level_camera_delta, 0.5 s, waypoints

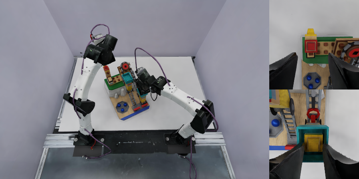R 63 766 455, -26 79 55, 89 -1 45, 30. L -175 613 566, -30 66 69, 89 -7 45, 56. Camera 950, 1 86 51, 100 -1 0

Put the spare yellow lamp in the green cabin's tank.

R500500500500500500497 L500500500500500500499
